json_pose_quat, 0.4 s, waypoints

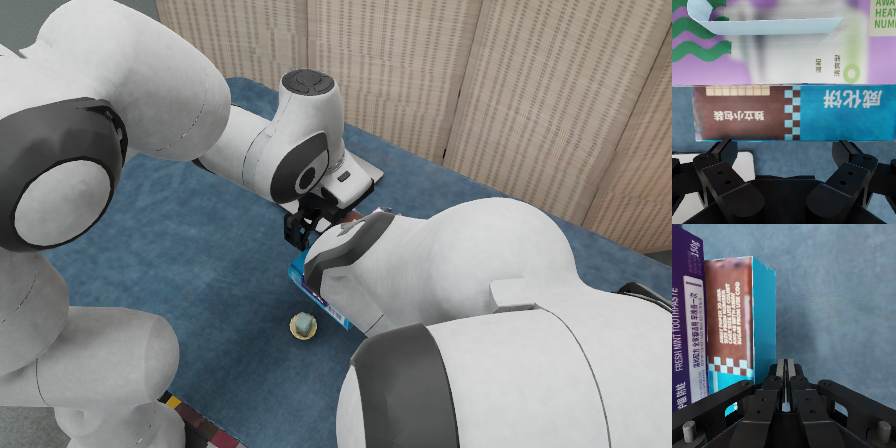R 384 37 104, 14 32 -94, -13 -93 -33, 1. L 429 197 130, 2 -3 -100, -99 16 -3, 84. Camera -62 -162 943, 51 34 -79, 56 -83 0
{"right": {"position": [0.384, 0.037, 0.104], "rotation": [0.166, -0.982, 0.075, -0.058], "gripper": 0.001}, "left": {"position": [0.429, 0.197, 0.130], "rotation": [0.000, 0.646, -0.763, 0.018], "gripper": 0.084}}

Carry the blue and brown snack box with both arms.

{"right": {"position": [0.346, 0.014, 0.127], "rotation": [0.151, -0.948, 0.256, -0.110], "gripper": 0.000}, "left": {"position": [0.411, 0.095, 0.114], "rotation": [0.026, 0.478, -0.878, 0.005], "gripper": 0.085}}
